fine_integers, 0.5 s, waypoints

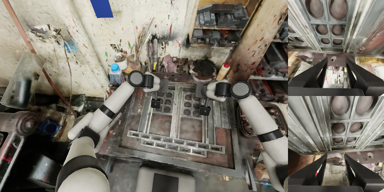R 544 -122 72, 44 5 -90, 3 100 7, 49. L 548 95 85, 45 -9 -89, 2 100 -9, 50. Camera 123 43 735, 48 17 -86, 17 -98 -10
54418,-12205,7213,653,26874,886,4860,54810,9546,8537,29,26670,-1244,4960

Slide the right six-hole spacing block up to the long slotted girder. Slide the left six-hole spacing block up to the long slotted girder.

56658,-9678,6165,417,27159,289,4958,56960,7520,6710,224,27045,-370,5010
